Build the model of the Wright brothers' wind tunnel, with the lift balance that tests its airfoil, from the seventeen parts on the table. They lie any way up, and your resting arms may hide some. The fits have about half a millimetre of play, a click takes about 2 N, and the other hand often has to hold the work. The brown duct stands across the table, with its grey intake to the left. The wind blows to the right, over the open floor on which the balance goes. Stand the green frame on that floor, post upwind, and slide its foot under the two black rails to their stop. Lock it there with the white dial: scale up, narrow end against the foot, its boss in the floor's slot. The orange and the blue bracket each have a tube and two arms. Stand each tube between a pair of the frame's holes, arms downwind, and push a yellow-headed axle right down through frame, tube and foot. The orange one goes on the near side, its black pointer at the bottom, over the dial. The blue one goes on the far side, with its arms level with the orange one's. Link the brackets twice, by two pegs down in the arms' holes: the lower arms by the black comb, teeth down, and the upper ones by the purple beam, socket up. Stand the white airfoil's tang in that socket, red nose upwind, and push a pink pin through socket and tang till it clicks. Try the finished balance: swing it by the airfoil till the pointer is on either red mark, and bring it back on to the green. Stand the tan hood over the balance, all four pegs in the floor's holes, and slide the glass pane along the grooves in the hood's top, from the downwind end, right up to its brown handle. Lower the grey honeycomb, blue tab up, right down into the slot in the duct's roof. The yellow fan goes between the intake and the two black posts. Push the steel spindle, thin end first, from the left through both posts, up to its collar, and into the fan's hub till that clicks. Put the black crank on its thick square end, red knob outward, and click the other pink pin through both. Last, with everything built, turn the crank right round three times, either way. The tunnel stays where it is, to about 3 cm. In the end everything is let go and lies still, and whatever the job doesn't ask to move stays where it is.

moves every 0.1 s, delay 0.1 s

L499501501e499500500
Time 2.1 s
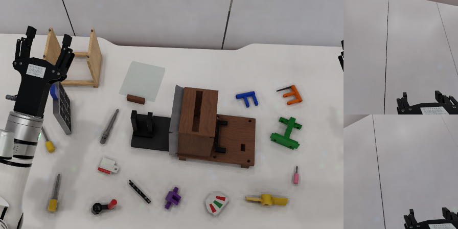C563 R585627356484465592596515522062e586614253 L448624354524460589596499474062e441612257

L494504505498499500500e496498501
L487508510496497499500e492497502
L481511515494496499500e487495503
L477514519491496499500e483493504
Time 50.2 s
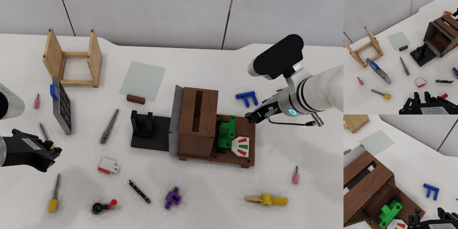C563 R548676347484591537584493554044e596581280 L448652311529588538580500439016e394552245

R505509514505516503500
R503510512505515504500
R502509510504513504500
R501507508503510503500
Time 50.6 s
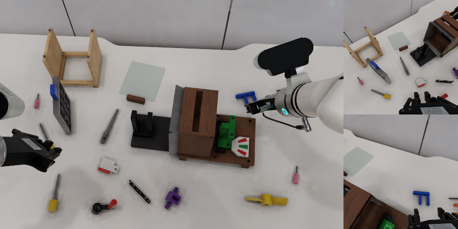C563 R549679352488588546594496533044e595586278 L448652311529588538580500439016e394552245

R501507506502506502500
R500507504501503501500
R501507504501503501500
R499506505502503501500
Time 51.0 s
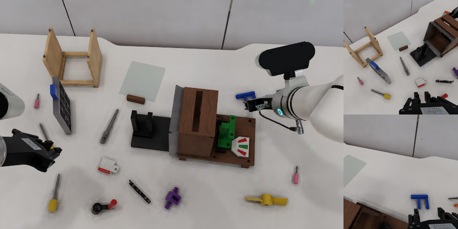C563 R549682354489586549597498526044e593589277 L448652311529588538580500439016e394552245

R500507504501504501500
R500506503
R500503502
hold
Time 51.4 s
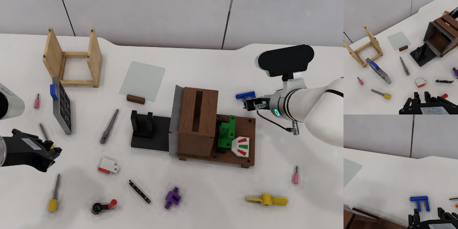C563 R550684356490586550597498523044e591591277 L448652311529588538580500439016e394552245

hold
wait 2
R499505503
R498510506501500500500
R497512506
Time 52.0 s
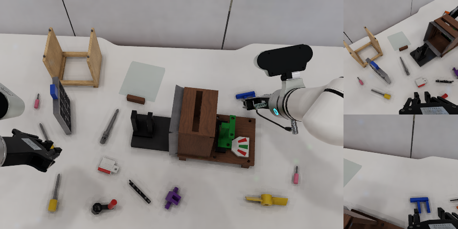C563 R550686357490586551597498522044e589592277 L448652311529588538580500439016e394552245

R496511505501500501500
R497507504
R498506503
R498505504
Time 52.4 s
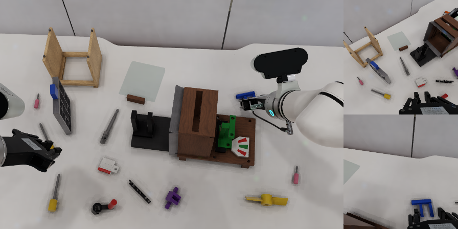C563 R549689359489585552597498523044e585594277 L448652311529588538580500439016e394552245

R498506503
R498506503501499501500
R499504502
R500502500
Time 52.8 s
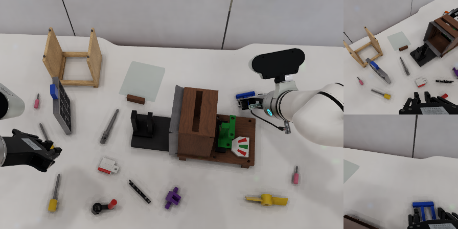C563 R548691361488584552597499524044e583595277 L448652311529588538580500439016e394552245

R500502500500501500493
R500502500500501500493
R501500500500500499473
R502499500500500500477
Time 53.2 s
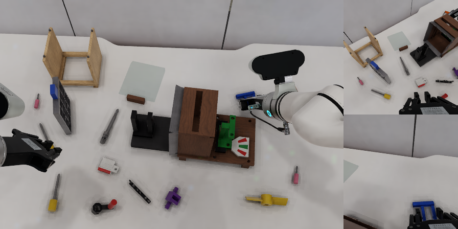C563 R548692360489584552597499523028e583595277 L448652311529588538580500439016e394552245

R502499500500499500487
R502500500500500500488
R501501500500501500488
hold
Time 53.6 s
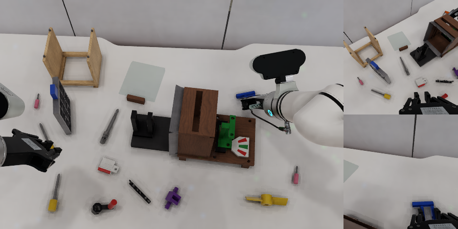C563 R548691361488584552597499523027e583595277 L448652311529588538580500439016e394552245

hold
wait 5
R499488501500498501490 L508493506500500500510
R497476503501496502490 L516487513500500500510
R492466512505491505490 L527479523501502500506
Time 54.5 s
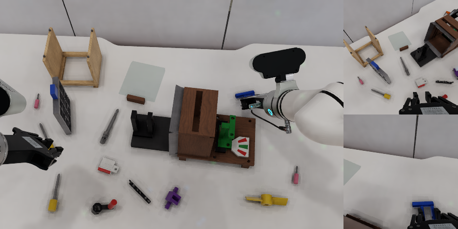C563 R547687361486584552597500526027e586593277 L451650314529588538580500440025e396552248

R486463516507486507490 L532475526
R482465513506488508490 L528478523498500496500
R479469508506490507490 L522485516495499492500
R481477503505491506490 L514491510494498492500
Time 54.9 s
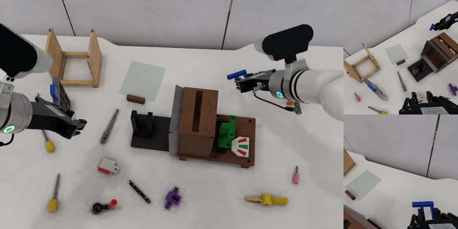C563 R539673365467577555589505545027e592590277 L461642323533588535580493440025e399553256

R480479500505491506490 L515491508493498491500
R476478498506491506490 L515492508492498489500
R477480497506492506490 L514493508493498490500
R477482494506492506490 L514495506492497491500
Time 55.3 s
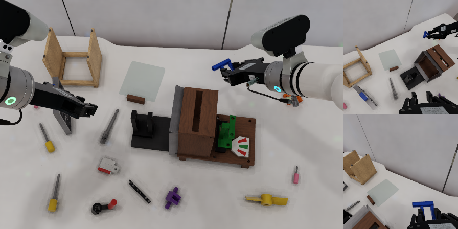C563 R529664365453568556581508558027e595591275 L465639327544585528580477444025e401556261

R474482492506491506490 L516493507491498490500
R473483491505491506490 L516493507492499491500
R473485489506491506490 L517495507491499491500
R471485486507490507490 L518495508491499490500
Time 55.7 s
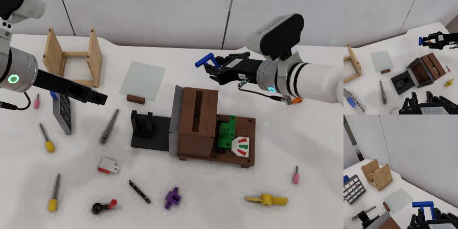C563 R519656362441559555571506570027e596594272 L470636330554582519577461450025e404561266

R473487486506492506490 L518495506492499491500
R474488484506493506490 L518497505491499492500
R471486482508491507490 L519498506490499491500
R474489483506492507490 L519499505491499492500
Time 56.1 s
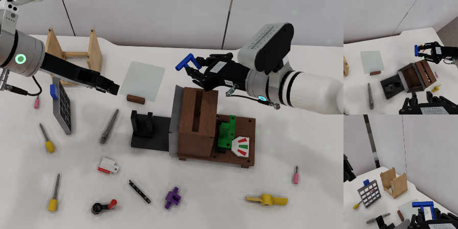C563 R508650356429547553561502579027e594600267 L476635334564576511572445458025e411566273

R474491481506493507490 L519503502493500494500
R473491478508492507490 L518507502495500495500
R475492479506492507490 L515507500496500496500
R479494479505494507490 L509503499498501498500
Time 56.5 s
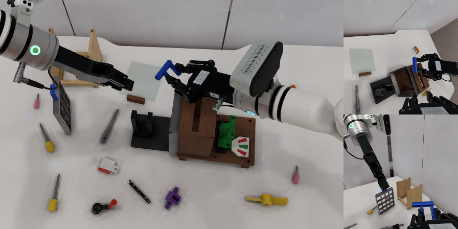C563 R498646347420535548551498586027e590607262 L482637335570572506568437464025e417570278

R482496479506495506490 L504501499
R483497479505494505490
R486496484504496505490
R492498491502498503490
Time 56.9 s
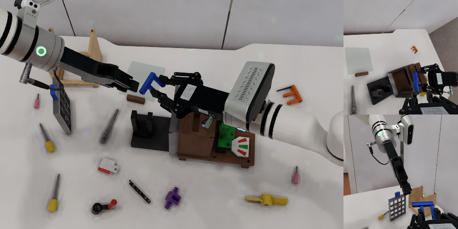C563 R492644340414525545545493589027e586612257 L483638335570571505568436463025e419571279

R494500492501498502490
R496499492503498502490
R495499491502498503490
R496499492501499503490e503500499
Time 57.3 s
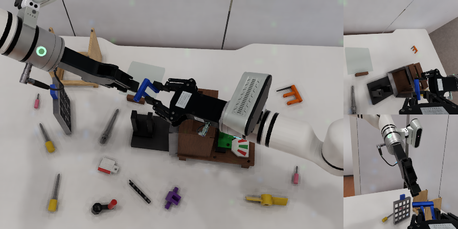C563 R490644337412521543542492590027e584613255 L483638335570571505568436463025e419571279

R496499493502499502490e505499500
R499500495502499501490
R499501495501499501490
R497500494501498501490
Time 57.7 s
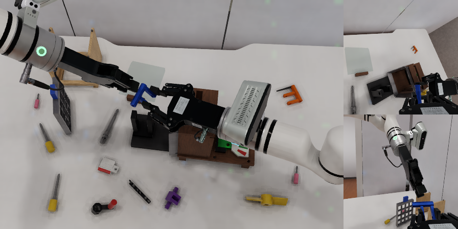C563 R489644334411518542541490591027e584614254 L483638335570571505568436463025e419571279

R498499497
hold
hold
hold
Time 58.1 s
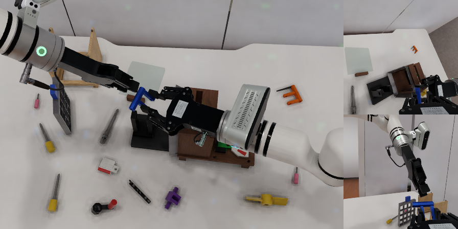C563 R489644333411517541540490591027e584614254 L483638335570571505568436463025e419571279

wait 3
L503503501
L506507501
L507509501
L506508501500499500500
L505505501
